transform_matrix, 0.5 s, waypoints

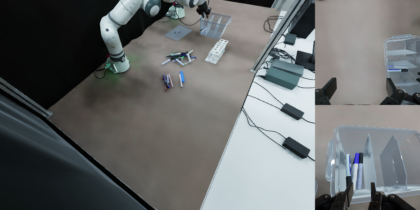R 407 274 189, 22 47 -85, 98 -8 20, 34. L 550 524 478, -1 7 -100, -7 -99 -7, 88. Camera 854 -1146 862, -34 44 -83, 83 55 -6
right matrix: -0.028 0.976 0.218 0.407 0.878 -0.080 0.471 0.274 0.477 0.205 -0.854 0.189; gripper: 0.034
left matrix: 0.997 -0.074 -0.011 0.550 -0.073 -0.995 0.070 0.524 -0.016 -0.069 -0.997 0.478; gripper: 0.088

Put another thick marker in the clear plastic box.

right matrix: 0.086 0.985 0.152 0.371 0.932 -0.134 0.338 0.086 0.353 0.113 -0.929 0.209; gripper: 0.035
